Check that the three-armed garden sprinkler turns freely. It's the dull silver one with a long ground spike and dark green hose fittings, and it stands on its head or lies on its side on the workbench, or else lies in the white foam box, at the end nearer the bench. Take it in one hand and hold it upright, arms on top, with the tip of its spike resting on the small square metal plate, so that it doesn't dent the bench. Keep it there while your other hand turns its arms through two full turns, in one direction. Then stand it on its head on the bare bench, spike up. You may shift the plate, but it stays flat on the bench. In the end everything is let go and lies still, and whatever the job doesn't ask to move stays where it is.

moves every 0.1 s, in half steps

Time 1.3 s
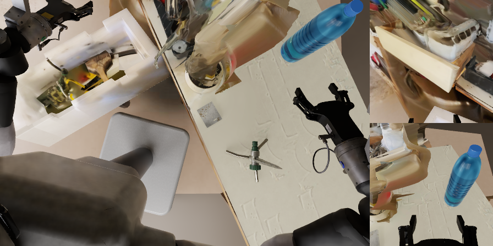C586 R580619274491557582599497512071e545626165 L431649343533555577592500460071e377644226

R504510481504502499465
R507520460510502501465
R511538429517506503477
R514550407519508504494e395512430
R512556397520510506500e391496425
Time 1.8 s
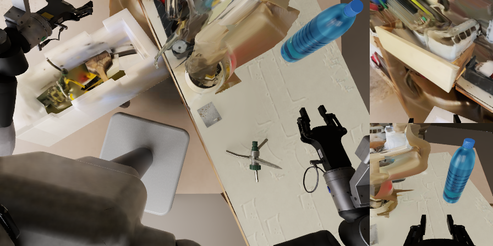C586 R581625260493544589599496510036e529630157 L431649343533555577592500460071e377644226

R516562389517510503500
R507558390518512505500
R500552395520512506500e406488466
R487552396521512503500e408476465
R479560394517514503500
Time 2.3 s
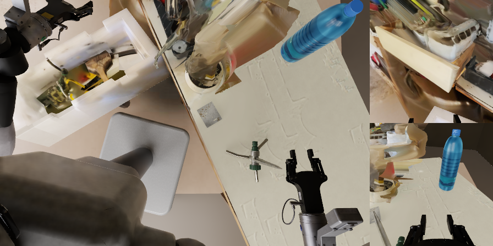C586 R580638234500526596600495501036e505628148 L431649343533555577592500460071e377644226

R469550413516512506500
R467542431517512503500e432478487
R472530456513510501500e451470480
R475530469505506504500
R486512485
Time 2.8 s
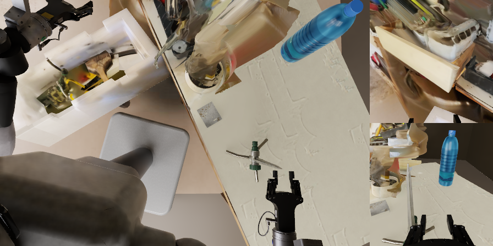C586 R573645221507515599600497494036e491624146 L431649343533555577592500460071e377644226

R497506495e495490492
Re499490491
hold
hold
hold
R487506494503502501500
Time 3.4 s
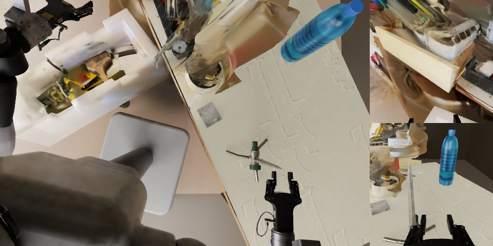C586 R573646221507515599600497493036e490623145 L431649343533555577592500460071e377644226

R475514490507504500500
R462522489510506501500e462478494
R458524491511508502500e460472490
R455532496510508505500
R458530508514510503500
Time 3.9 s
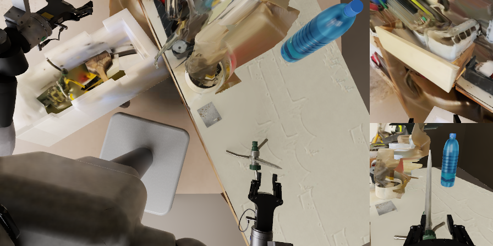C586 R564651219513505599599498487036e481621146 L431649343533555577592500460071e377644226

R475524528517508501500e486498504
R490524540516506502500e505506504
R499518539510504501500
R501510535509502499500
R504504528506500498500e525496486
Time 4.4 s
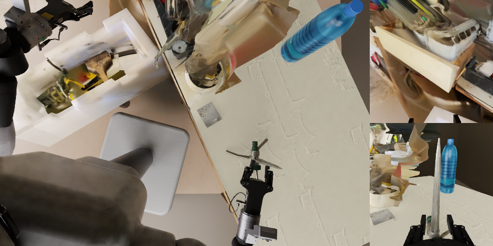C586 R562655228518494598598499482036e481623148 L431649343533555577592500460071e377644226

R504502524504500499500e531486475
R498504511
R497504507
R501502504501500502464e516488485
R499500503501500502464e516488485
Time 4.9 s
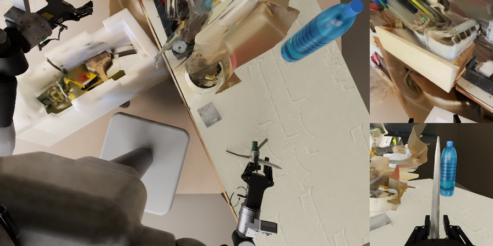C586 R563655231518492598598500482017e486621144 L431649343533555577592500460071e377644226

R497504499498498501478
R499502498500500500489
R499502498500500500489
R499502498500500500489
hold
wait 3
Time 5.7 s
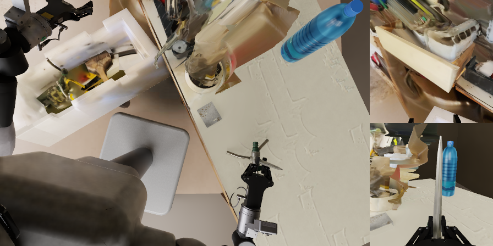C586 R563655230518492598598500482012e487619143 L431649343533555577592500460071e377644227

R498490501497500492490 L509498496500504500460
R496480505496500486490 L519496492500510500460
R494468513494500473490e506474480 L533490488500518500460
R493458519496500464490e509472477 L540488484501522502461
R480454532495496456490 L543486482501522502473
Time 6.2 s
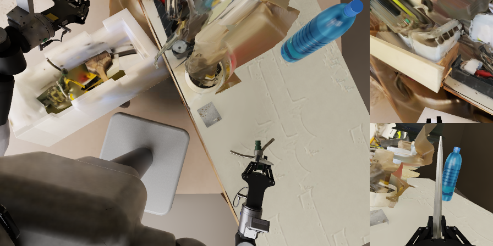C586 R561650233516495599596477483012e486617141 L438648340542556571586500449005e372643230

R479452540496498450490 L543486482500522500491e460482531
R482448543501500447490e489512512 L543484482500524500500e459478536
R484450541503498446490e496514512 L540484484502522503500
R477460539504494447490 L542484480501522502500
R482460538508494447490 L544484476498522501500
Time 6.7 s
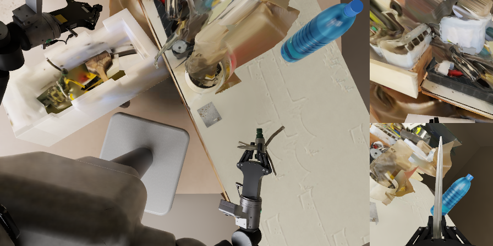C586 R554643243508492599575435488012e483621145 L450645334556556561574500432000e365639237

R484464534511494447490e494542542 L541482478499522503500
R485466531512494445490e505534530 L542480477499522503500e474474548
R483472528511494447490 L540480477499520503500e475472550
R479472526512492449490e562482460 L536482479501520504500
R466480525512486442490e561488470 L540482477499520503500
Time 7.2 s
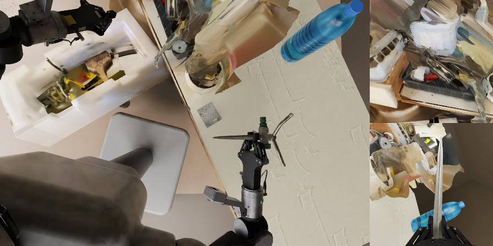C586 R551639249499484599541410486012e488625147 L460641328565558548559500419000e361634248

R461478525513484436490e547508495 L540480477499520503500
R461476525516484432490e535524513 L539480472499520503500e493474548
R465474527518484433490e542518509 L537478473499520503500e492470550
R469474525519484435490e561502491 L536478474501520504500
R468476524518484440490 L537480473501518504500
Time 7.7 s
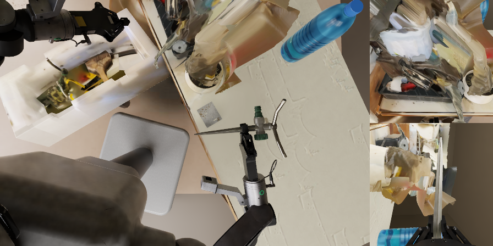C586 R543637255478480596491403478012e499626146 L470636320571561535544500410000e361629258

R470484520515486447490 L538478470501518504500
R473486517515488450490e562484486 L540478469499518503500e502468551
R476484518515486450490e565482486 L538476470499518503500e501462552
R469490515513484451490 L531478475502518506500
R472486516518486450490 L535478470501518504500
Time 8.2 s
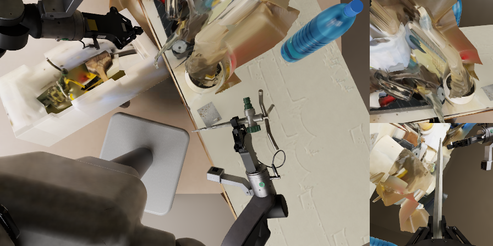C586 R537636258459485590451420465012e512623143 L480631312574564522528500404000e364622269

R473484517519486449490e555484497 L537476469499518503500
R476484518519486449490e563476495 L537476466499518503500e512460547
R471490514516484451490 L534476468501516504500e511454550
R473490513516484451490 L532478472503516505500
R475488514519484452490e556476502 L532478469503516505500
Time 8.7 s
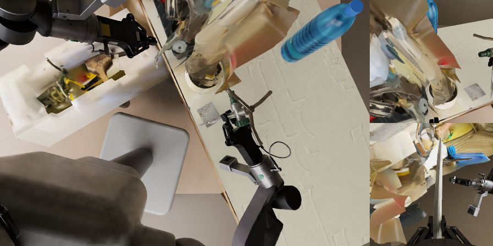C586 R532636262444494583427456448012e524620144 L489625302574566510513499401000e369614280

R477488513522484453490e565466501 L535478465502518506500e522452545
R472498511519482452490 L534476468502516506500e524448544
R476498511518484457490 L529478474503514505500
R480490510518488465490e550464503 L525482476502512503500
R486490507512492475490e554452498 L520488482501508502500
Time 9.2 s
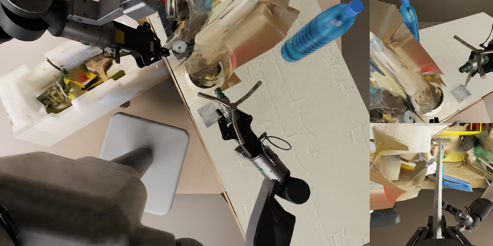C586 R528636265436505577423494436012e535613144 L496621294572569500500500400000e374606288

R484498501505490482490 L514492488501506502500
R488498500505494492490 L506496494e499470513
R492490503e513488501 Le494474509
R497490502e510490501 L497500507
R496494501
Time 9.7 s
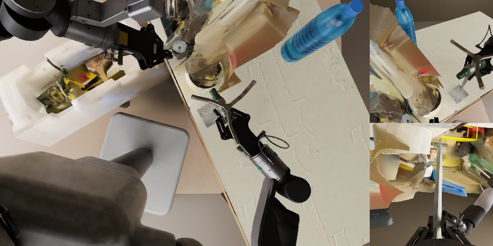C586 R526636265434508575425500434012e540609144 L497620293572570499498500400000e375602290

R496494501
R496492501
R497494502
R498494501
hold
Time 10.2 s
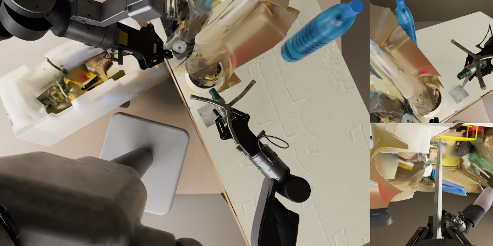C586 R526636265434507575425500434012e540609144 L497620293572570499498500400000e375601290

hold
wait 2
R498506501 L505490482500506500500
R498514501 L510480465500510500500
R498522501497500499490e525476502 L518464433499518503500
R499522503e531468504 L524452415499522503500e534442530
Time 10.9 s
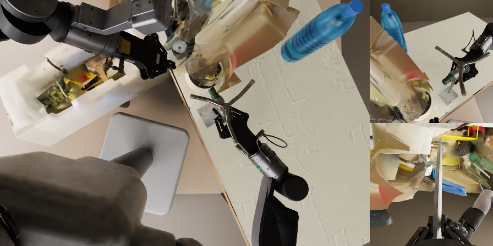C586 R526637266434507575425501434012e542608145 L500615283570570491490498401000e379598293

R496526498 L526450411503522505500
R499524498 L527454413506520506500
R500520500 L539472410505520508500
R500518500e520482506 L549490413505518508500e581432519
R501516502e523478506 L552514433505516508500e574442511
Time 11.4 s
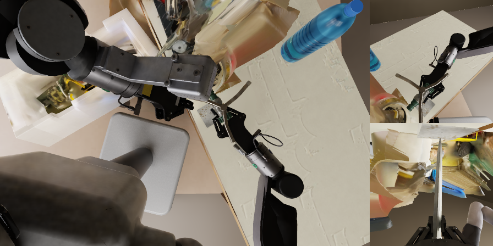C586 R525641266434507574425500433012e546605146 L509608261564575482474499404000e395583299

R499518496 L549530454505512508500
R501514497 L537530469503508508500
R502514499 L526522478502506503500e531466499
R502514499e509490503 L513510491e510466501
R503514498e510488501 L501506502
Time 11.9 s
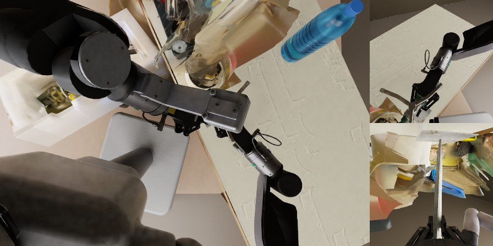C586 R525642266433506574426501433012e548603147 L516613256560577480469500405000e404576299

R501514494
R501514494
R502514496
R502514496
R502514496
R502514496
R502514496
R502514496
R502514496
R502514496
R502514496
R502514496 L496530493
R502514496 L491560489
R502514496 L483566504e477502501
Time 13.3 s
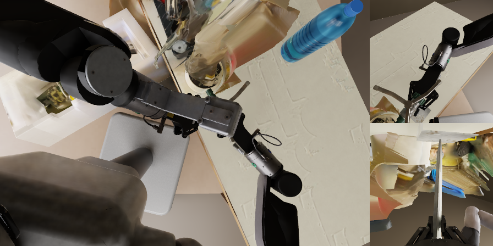C586 R525642266433506574426501433012e549603148 L516621254560577480468500405000e403579299

R502514496 L484552520e472484501
R502514496 L488526551
R502514496 L490508566
R502514496 L517500584
R502514496 L540500591e517466501
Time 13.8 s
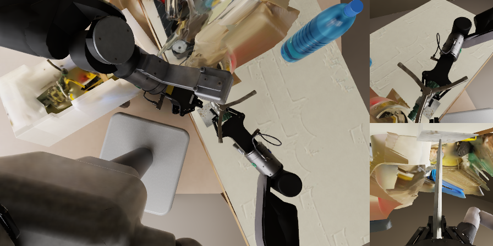C586 R525642266433506574426501433012e549603148 L516626268560577479467499406000e399575299

R502514496 L568500571e554468498
R501514494 L584498552
R501514494 L592498509498498494500
R501514494 L595496481496498486500
R501514494 L574498442494500483500
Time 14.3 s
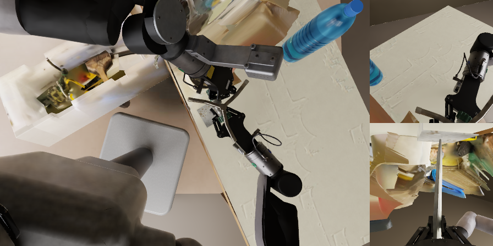C586 R525642266433506574425501433012e549603148 L537626272565574479469501405000e414575298

R499514496 L557496420494500483500
R499514496 L520498403493502490500
R499512496 L492500393495504496500e513552491
R501512497 L454504404499504506500e496542498
R501512497 L428504416499504510500
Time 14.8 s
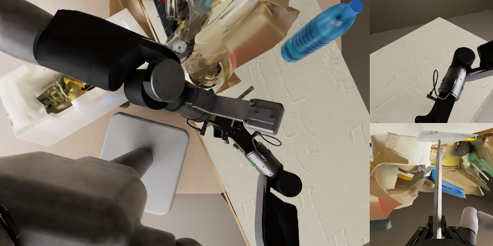C586 R525642266433506574425501433012e549603147 L537625251568570478469500405000e417583296

R501512497 L412502460504502514500
R501512497 L405500493506500517500
R501512497 L414500532506500513500e432452516
R501512497 L424500559504500507500e413446514
R501512497 L451500594505498504500
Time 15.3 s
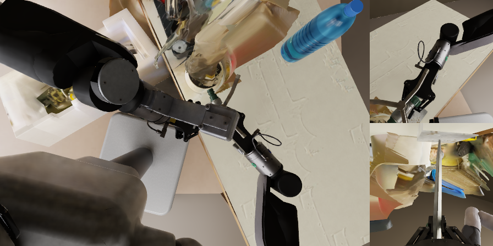C586 R525642266434506574425501433012e549603147 L516625254560577479467499406000e404578299

R502512496 L475502600
R501512494 L512502602
R499512496 L541500595
R499512496 L571498568e554470498
R499512496 L587498546e577476493
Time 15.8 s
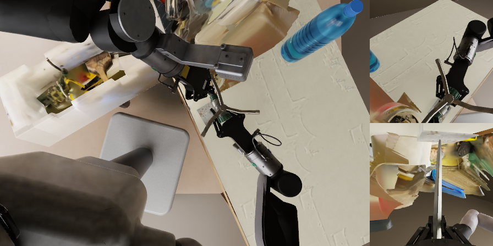C586 R525642266434506575425501433012e549603147 L524626274559578479468499405000e404574299

R499512496 L591498505500498493500
R499512496 L593496478496498483500
R499512496 L572498439492500481500
R499512496 L554496417494500483500
R499512496 L516498401495502492500
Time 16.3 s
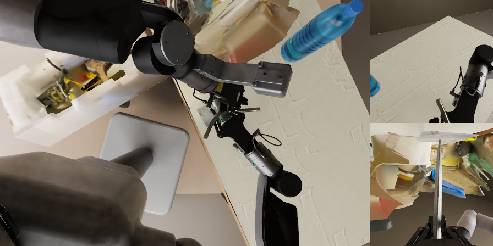C586 R525642266434506574425501433012e549603147 L542625265569569480471502404000e417579297

R499512496 L487500392496504498500
R499512496 L449504404499504506500e494534499
R501512497 L427502426500504512500e481520503
R501512497 L411504463503504515500
R501512497 L403504494505502518500
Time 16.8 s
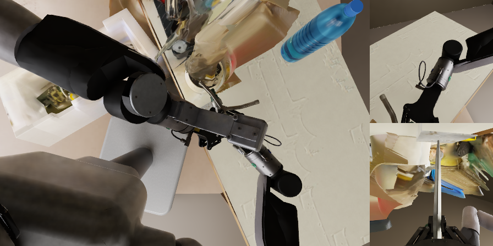C586 R525642266433506574426501433012e549603147 L527625248564574479469499405000e413583297

R502512496 L408508531505500516500
R502512496 L422504560504500507500e412452512
R502512496 L453502588e422448508
R503512498 L475506605
R503512498 L511508601
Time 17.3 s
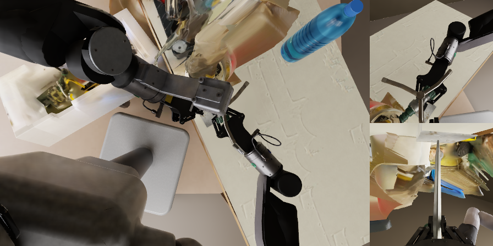C586 R525642266433506574426501433012e549603148 L516624264561576478467500406000e398575299

R502512496 L537512597502496503500
R499510496 L548502569
R495510492 L500500500500500500500
R497510495 L500500500500500500500
R498508497 L497500488
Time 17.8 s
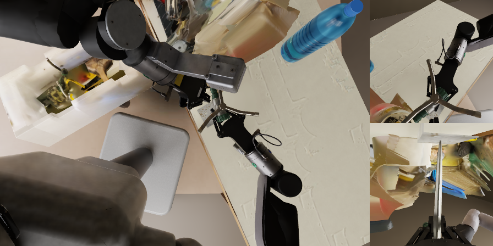C586 R525643266434507575425500434011e549603147 L519624269560577477465499406000e400573299

R498508497 L505500508
R498510497
R498510497
R498508497 L487482509
R498508497 L474462515
R499494498 L455448530
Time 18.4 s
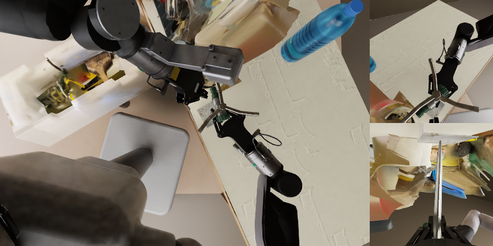C586 R525643266434507575425500434011e549602147 L516620271559577476465498406000e396571299

R500480500500500500490 L441444538
R500470500e509476496 L433450551e424452485
R499462503e509474496 L432456554e423456481
R503474501495502510490 L428462559
R508482502488504525490 L426464555
